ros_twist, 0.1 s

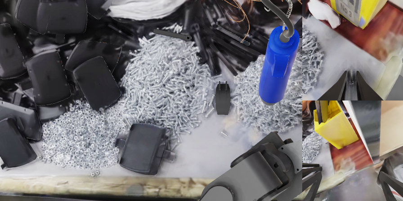R 441 -238 65, 77 -1 -63, -33 -86 -39, 99. L 518 -115 14, 33 -48 -82, -83 -56 0, 15. Camera 306 11 1139, 27 11 -96, 3 -99 -10

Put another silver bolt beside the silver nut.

right_twist: {linear: {x: 0.000, y: 0.000, z: 0.000}, angular: {x: 0.00, y: 0.00, z: 0.00}}
right_gripper: {position: 0.099}
left_twist: {linear: {x: 0.025, y: 0.000, z: 0.045}, angular: {x: 0.00, y: 0.00, z: 0.00}}
left_gripper: {position: 0.016}
